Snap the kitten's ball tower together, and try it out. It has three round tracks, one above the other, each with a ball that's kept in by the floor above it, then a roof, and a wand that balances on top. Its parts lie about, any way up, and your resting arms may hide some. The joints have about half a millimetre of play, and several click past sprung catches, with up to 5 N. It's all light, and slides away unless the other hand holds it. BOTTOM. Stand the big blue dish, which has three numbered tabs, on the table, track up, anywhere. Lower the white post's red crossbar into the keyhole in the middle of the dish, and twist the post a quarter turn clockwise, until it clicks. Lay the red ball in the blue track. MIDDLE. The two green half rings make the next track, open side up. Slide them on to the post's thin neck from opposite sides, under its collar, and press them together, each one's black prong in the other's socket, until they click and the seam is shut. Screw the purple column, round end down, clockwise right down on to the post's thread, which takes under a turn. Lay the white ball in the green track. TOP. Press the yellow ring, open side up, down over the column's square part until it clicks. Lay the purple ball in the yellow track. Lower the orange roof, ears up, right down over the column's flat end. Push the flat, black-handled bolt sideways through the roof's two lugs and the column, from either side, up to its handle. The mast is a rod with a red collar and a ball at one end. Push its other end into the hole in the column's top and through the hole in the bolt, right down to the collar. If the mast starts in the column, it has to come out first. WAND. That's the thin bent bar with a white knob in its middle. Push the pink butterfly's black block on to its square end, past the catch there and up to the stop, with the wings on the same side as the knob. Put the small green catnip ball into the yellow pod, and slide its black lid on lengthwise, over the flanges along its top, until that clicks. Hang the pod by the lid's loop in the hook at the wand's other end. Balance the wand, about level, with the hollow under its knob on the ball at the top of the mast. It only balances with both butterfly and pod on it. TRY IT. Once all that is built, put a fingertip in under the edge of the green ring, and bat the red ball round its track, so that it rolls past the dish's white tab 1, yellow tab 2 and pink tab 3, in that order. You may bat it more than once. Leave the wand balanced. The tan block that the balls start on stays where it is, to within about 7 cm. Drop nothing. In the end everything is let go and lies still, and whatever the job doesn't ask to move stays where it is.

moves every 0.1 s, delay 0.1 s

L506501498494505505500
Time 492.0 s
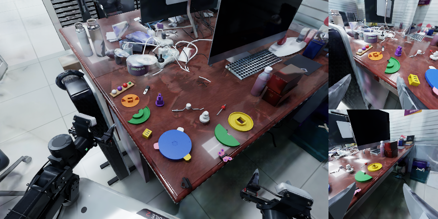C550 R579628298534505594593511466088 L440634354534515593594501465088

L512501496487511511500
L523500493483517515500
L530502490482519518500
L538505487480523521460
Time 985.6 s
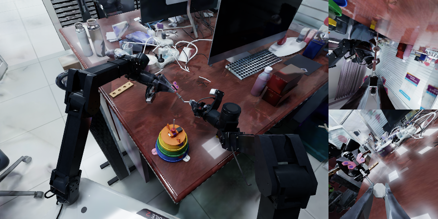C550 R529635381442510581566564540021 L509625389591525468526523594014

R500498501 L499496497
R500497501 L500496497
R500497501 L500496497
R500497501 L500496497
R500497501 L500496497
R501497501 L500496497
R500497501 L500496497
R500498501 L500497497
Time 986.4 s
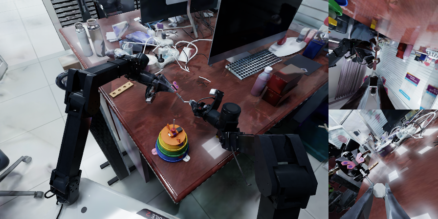C550 R529635381442510581566564540021 L509625388591524467527524593014

R500497501 L500498498
R500497500 L500498499
R500498500 L500498499
R500498501 L500499499
R500497501 L500498499
R500497500 L500498499
R500498500 L500499499
R501498501 L500498499
R500498501 L500498499
R500497500 L500498498
R501497500 L500498499
R500498500 L502500498
R500498500 L504502496498500500490
R500497501 L503502497
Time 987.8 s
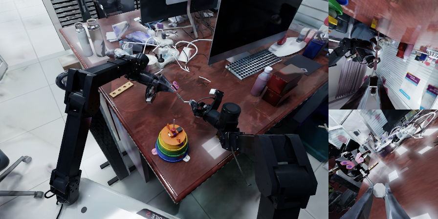C550 R529635381442510581566564540021 L509625388592524468527525593014

R501497501 L504502497498500500490
R500498500 L505503496
R500498500 L505502496
R501498501 L503500498
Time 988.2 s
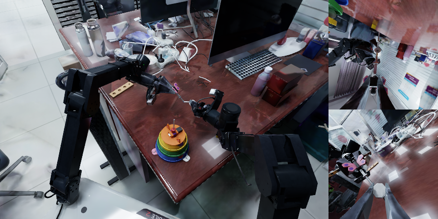C550 R529635381442510581566564540021 L510626387591524467527526593014

R500497501
R500498500
R500498500
R500497501
R500498501
R501498500
R500497500
R500497500
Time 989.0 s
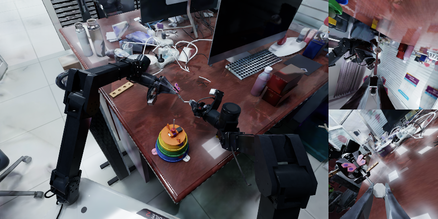C550 R529635381442510581566564540021 L511626387591523467527526593014

R501498501
R500498500
R500498500
R501498501
R500498500
R500498500
R500497501
R501497501
R501498500
R500498500
R500497500
R500498500
R501498500
R500497500
R500498500
R501498501
R500498500 L500501500499500500490
R500498500 L500503500
R500497501 L500502500
R501498500
R500498500
R500498500
R500498500
R501497501
R501498501
R500498500
R500498500
R501498500
R500497500
R500498500
R500498501
R501498501
R500498500
R500498500
R501498500
R500498500
R500498500
R501498501
R500498500
R500498500
R500498500
R501498501
R501498500
R500498500 L502502499500499501490
R500498501 L503503499
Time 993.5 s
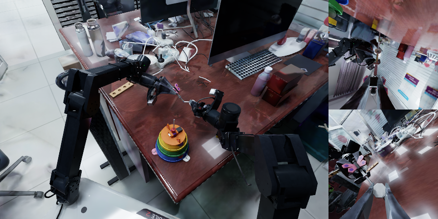C550 R529635381442510581566564540021 L511627387592523467526527592014

R501498500 L504503498
R500497500 L504502498502499502490
R500497501 L503502498
R501497501 L501501500502499502490
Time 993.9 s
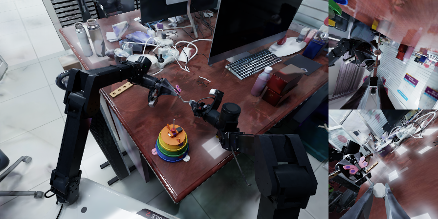C550 R529635381442510581566564540021 L512628386591523467526528592014

R501497500
R501497501
R501497501
R501498501
R501498501
R501497500
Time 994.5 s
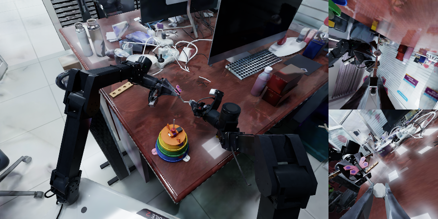C550 R529635381442510581566564540021 L512628386591524468525527593014

R500497500
R500497500
R501497501
R501497501
R500497500
R500497500
R500497500
R501497501
R501497501
R501498500
R501498500
R501497501
R500497501
R501498500
R501498500
R501498500
R500497501
R501498501 L502503499
R500498500 L504504497
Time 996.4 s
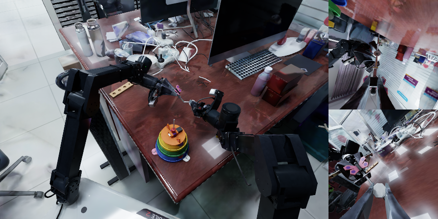C550 R529635381442510581566564540021 L512628386591525468525527593014

R501497500 L504504498
R501497501 L505505498
R501497501 L506506497
R501497501 L505505498
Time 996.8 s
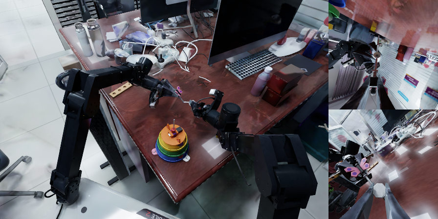C550 R529635381442510581566564540021 L514630385591525468526526593014

R501497501 L504504499
R501497501 L505504498
R501497501 L505504498
R501498501 L505505498
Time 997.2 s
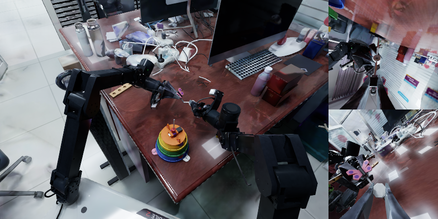C550 R529635381442510581566563540021 L515631384591525468526526593014

R501498501 L505505498
R500498501 L505505498
R500498501 L506507496
R499497500 L507509495
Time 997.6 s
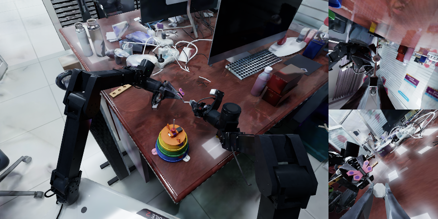C550 R529635381442511581567564539021 L515631385592524469525525593014

R499497500 L507508495
R498496501 L508509494
R497495501 L509510492498501502490
R497495501 L508510492498501502490
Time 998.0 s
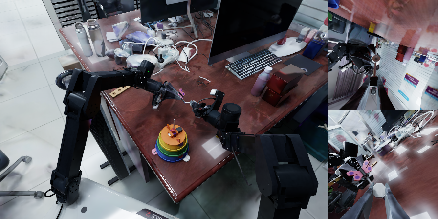C550 R530636381443512581567564538021 L516632385592524469525524594014

R496494500503499501490 L508509492498501503490
R496494500503499501490 L507508492498501503490
R496493501503499501490 L507508492498501503490
R495493501503499501490 L507508493498501503490
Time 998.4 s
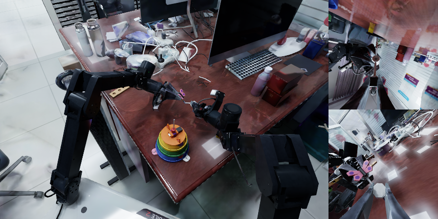C550 R530637381443512581567563538021 L516632385592524470525524594014

R495493501503499501490 L507508493498501502490
R495493501503499501490 L506508493498501503490
R495493501503499501490 L506508493498501503490
R495493501503499501490 L506508492497501503490
R495493501 L506508492498501502490
R496493501 L506508492498501502490
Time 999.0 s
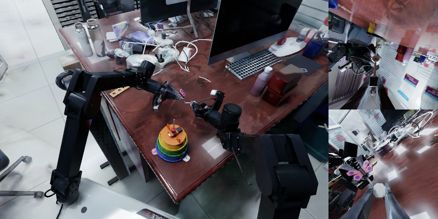C550 R530636381443511581567563539021 L516632385592524470524524594014

R496494500 L507508492497502502490
R496494500 L506508492497502503490
R496494501 L506508492497502503490
R496496500 L506510492497501502490
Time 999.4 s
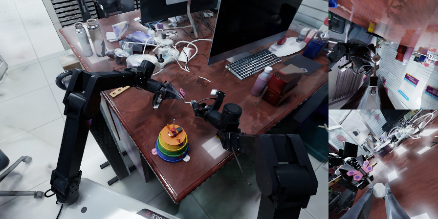C550 R530636381443510581567563539021 L516631385592524470524524594014

R496496500 L507510492497501502490
R495496500 L507510492497502502490
R496495500 L506509492497502503490
R496495500 L506510492497502503490
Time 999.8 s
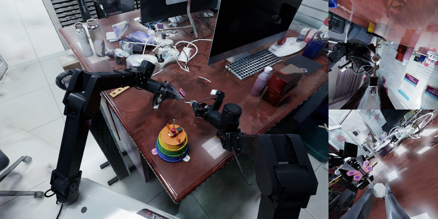C550 R530636381443510581567563539021 L516632385592524470524524594014

R496496500 L507510492497502502490
R496496500 L507510492497501502490
R496496500 L507510492497501502490
R496496500 L506510492497502502490
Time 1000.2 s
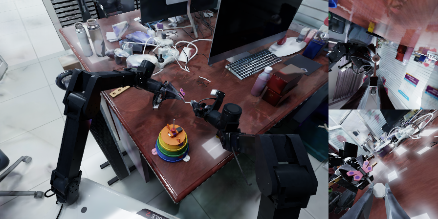C550 R530636381443511581567563539021 L517632385592524470524524594014

R496496500 L506510492497502503490
R496496500 L506510492497502503490
R496496500 L506510492497502502490
R496497500 L507510492497501502490
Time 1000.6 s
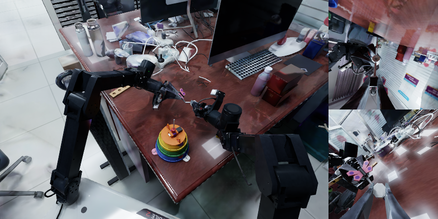C550 R530636381443510581567563539021 L516631385592524470524524594014

R496497500 L507510492497501502490
R496496500 L506510492497502503490
R496496500 L506510492497502503490
R496496500 L506510492497502502490
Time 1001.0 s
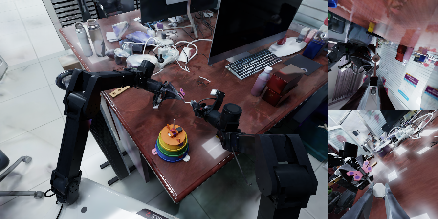C550 R530636381443510581567563539021 L516632385592524470524524594014

R496496500 L506510492497501502490
R496496500 L507510492497502502490
R496496500 L506510492497501503490
R496496500 L506510492497501503490
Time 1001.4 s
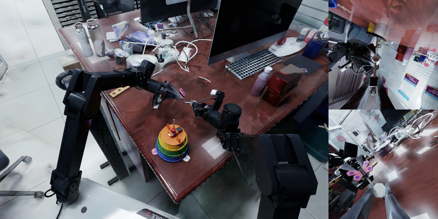C550 R530636381443510581567563539021 L516632385592524470524524594014

R496496500 L507510492497502502490
R496496500 L500504498498501502490
R496496500 L494498505499500501490
R496497499 L495500504499500501514
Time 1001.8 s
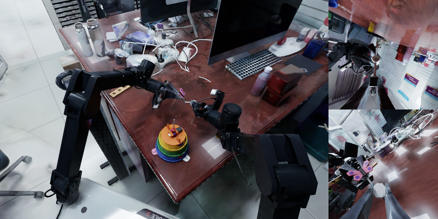C550 R530635382443509582567563540021 L516630385592524470525524594014

R499501498 L498504502499500501512
R501504498 L500507502500500501509
R504508499497500499490 L501505501
R505509499496501499490 L501504501
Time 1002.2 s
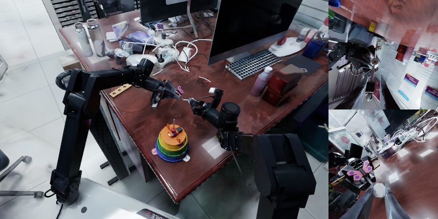C550 R528632382441506581566562543021 L515630385592524469525524594024

R505509498496501499490 L501504501
R505510498496501499490 L494502503
R505510498496501500490 L488501506
R505510499496501500490 L478498508
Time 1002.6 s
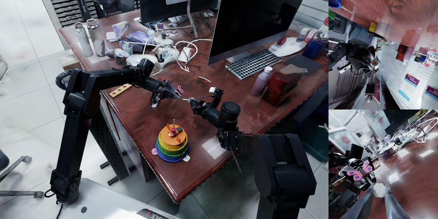C550 R528632382441506581566562544021 L514630386592525469525524594024

R506511499496501499490 L471496510
R512515498490510499490 L479498507
R519518498485520499490 L492500501
R526516499482529499490 L502501497
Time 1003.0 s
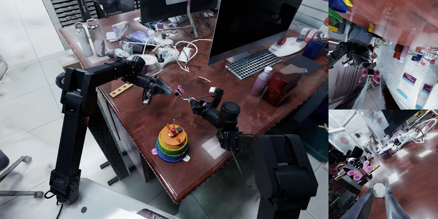C550 R529631382449509585569563535021 L505629390592526471523524594024

R530515499482532498490 L503500497
R537514498481536496490 L501500498
R542515497481539495490 L501500499
R548515495481543492490
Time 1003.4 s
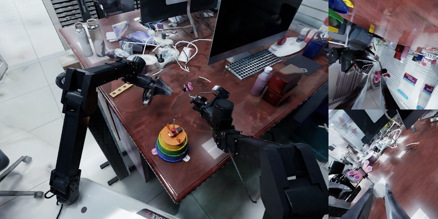C550 R538630382487524596577564494021 L506629389592526470524524594024

R551513493482545490490
R554513490484546487490
R555514488485546484490
R553520484486544481490
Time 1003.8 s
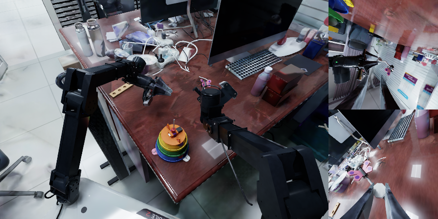C550 R552627382541533585567553448021 L506629389592525470524524594024

R550520481487541480490
R545520480490536479490
R540520479492533479490
R530528475493525482490
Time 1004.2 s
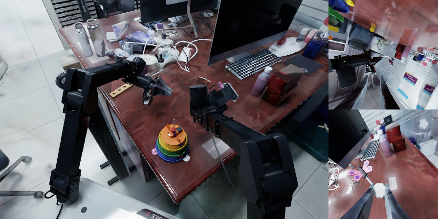C550 R565630378579524557547537420021 L506629389592524469525525594024

R522535472493518486490
R515526480494510491490
R510515487494506495490
R509507491494504496490
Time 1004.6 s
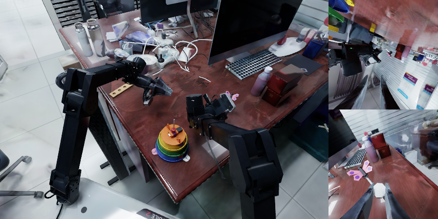C550 R568637374587517546539533414021 L506629389592524469525525594024

R509507491493504496490
R509508491493504496490
R509508491493504496490
R509509491492503496490
R509509491492503496490
R509509491493503496490
R508509491493503497490
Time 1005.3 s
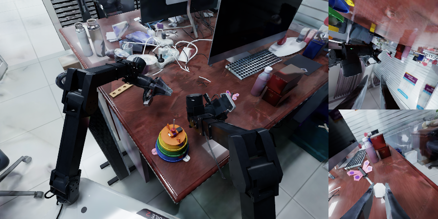C550 R568637374587516546539534414021 L506629389592524469525525594024

R508509491493504497490
R509509491492503496490
R509508491493503496490
R509509491493503496490
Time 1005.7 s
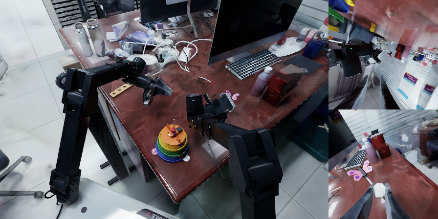C550 R568637374587516546539534414021 L506629389592524469525525594024

R509509491492503496490
R509508491492503496490
R509508491492504496490
R509509491492504496490
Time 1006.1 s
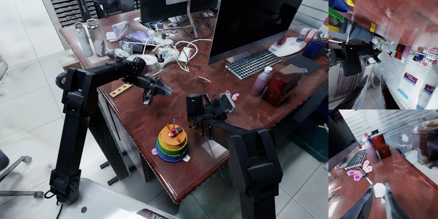C550 R568637374587516546539534414021 L506629389592524469525525594024

R509509491493503496490
R509509491493503496490
R509509491493503497490
R509509491492503497490
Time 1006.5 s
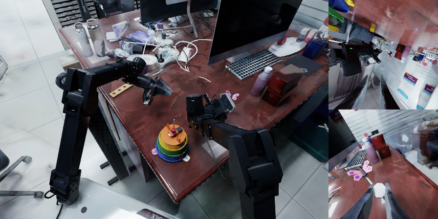C550 R568637374587516546539534414021 L506629389592524469525525594024

R509509491492503497490
R508508492493503497490
R508507493493503497490
R508507492493503496490
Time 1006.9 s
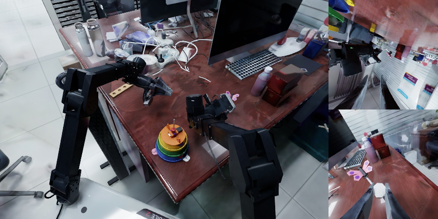C550 R568637373587516546539533414021 L506629389592524469525525594024

R508508492493503496490
R509509492493503496490
R509509491492503496490
R509510491492503496490
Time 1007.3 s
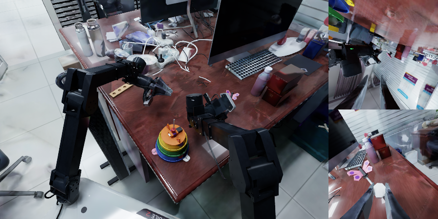C550 R568637374587516546539535415021 L506629389592524469525525594024

R509510491492503496490
R509510491492503497490
R509510491492503497490
R509509491492503496490
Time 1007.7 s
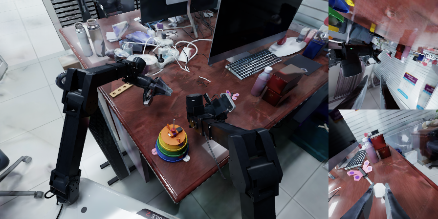C550 R568637373587516546539533414021 L506629389592524469525525594024

R509508492493503496490
R508508492493503497490
R509509491492503497490
R509509491492503496490
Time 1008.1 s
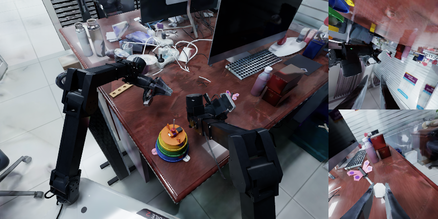C550 R568637373587516546539533414021 L506629389592524469525525594024

R509509492493503496490
R509508492493503497490
R509509491493503497490
R509510491492503497490
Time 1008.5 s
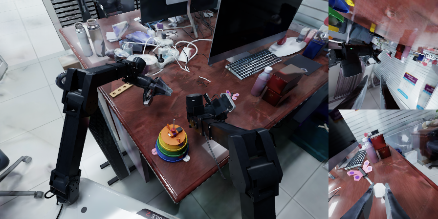C550 R568637374587516546539533414021 L506629389592524469525525594024

R509509492493503497490
R509509492493503496490
R508508492493503496490
R509508492493503497490
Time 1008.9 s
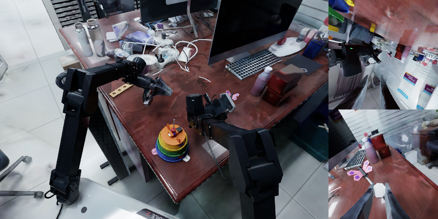C550 R568637374587516546539535415021 L506629389592524469525525594024

R509510491492503496490
R509510491492503496490
R509509491493503497490
R509509491492503497490
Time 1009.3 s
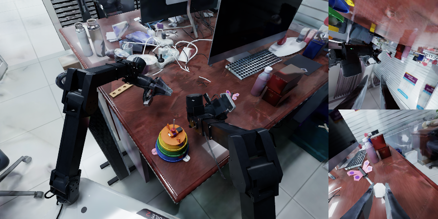C550 R568637374587516546539534414021 L506629389592524469525525594024

R509510491492503496490
R509509491492503496490
R508508492493503497490
R509509491492503497490
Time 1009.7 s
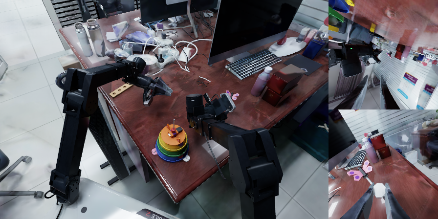C550 R568637374587516546539534414021 L506629389592524469525525594024

R509509491492503496490
R508508492493503496490
R509508492493503497490
R509509491493503497490
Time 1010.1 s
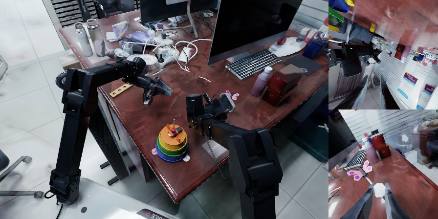C550 R568637374587516546539534414021 L506629389592524469525525594024

R509509491492503496490
R509508492493503496490
R509508492493503497490
R509509491493503497490
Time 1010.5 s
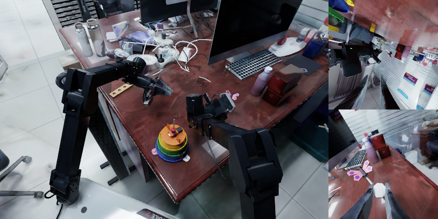C550 R568637374587516546539534414021 L506629389592524469525525594024

R509509491492503496490
R509509492492503496490
R509509491493503497490
R509509491493503497490
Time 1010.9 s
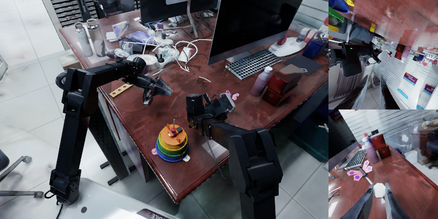C550 R568637374587516546539534414021 L506629389592524469525525594024

R509509491492503497490
R508509490492504497490
R508510489492505497490
R510511488491505497490
R511513485489506496490
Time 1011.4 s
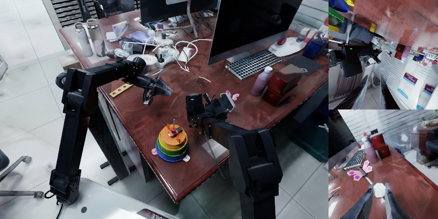C550 R568637373588517545537534414021 L506629389592524469525525594024

R513514485488506495490
R512512486489506495490
R511509488491505495490
R511508489492504496490
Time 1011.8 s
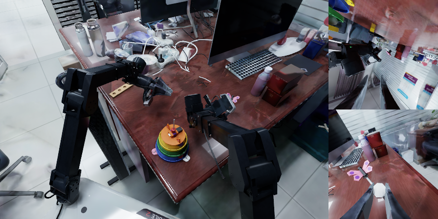C550 R568639372589519542535530411021 L506629389592524469525525594024

R510508490493504496490
R510508490493503495490
R510507490493503495490
R510507490492503495490
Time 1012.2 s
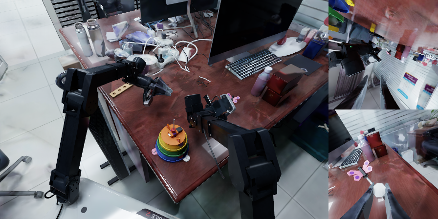C550 R568639372589519542535531412021 L506629389592524469525525594024

R510506491492504496490
R510506490492504496490
R510507490493504496490
R510508490492503495490
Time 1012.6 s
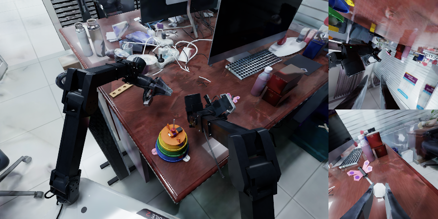C550 R568638372589519542535530411021 L506629389592524469525525594024

R510508490492503495490
R510508490492503495490
R510507490492503496490
R510507490492503496490
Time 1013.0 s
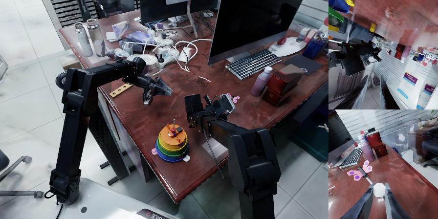C550 R568639372589519542535530412021 L506629389592524469525525594024

R510507490492503496490
R510507490493503496490
R510507490493503496490
R510507491493503496490
